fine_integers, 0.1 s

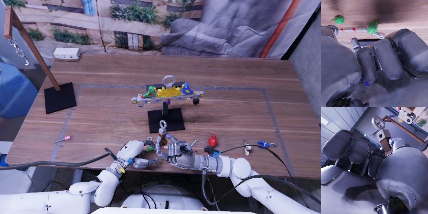R 378 24 206, 75 57 33, 66 -67 -33, 15, tips -46 -153 236, -44 -175 237, -19 -135 143, 4 -133 146, 21 -137 140. L 375 53 45, 13 -54 -83, 98 19 3, 33, tips -81 145 216, -81 188 217, -35 141 113, -14 141 110, 7 145 107. Camera 30 10 881, 58 4 -81, 6 -100 0
37801,2412,20626,-14482,-2122,-18120,1472,-4553,-15281,23617,-4432,-17543,23700,-1882,-13519,14331,426,-13264,14611,2117,-13676,13966,37462,5339,4506,16749,20199,-4820,3264,-8131,14522,21649,-8149,18763,21719,-3503,14149,11336,-1358,14129,10957,712,14506,10727

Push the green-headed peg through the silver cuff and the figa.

37802,2412,20626,-14481,-2107,-18124,0,-4557,-15271,23622,-4434,-17548,23702,-1879,-13514,14339,430,-13258,14624,2118,-13675,13967,37593,4562,4265,16521,20166,-5112,3446,-8115,14557,21641,-8145,18756,21718,-3503,14150,11336,-1360,14134,10948,710,14517,10714
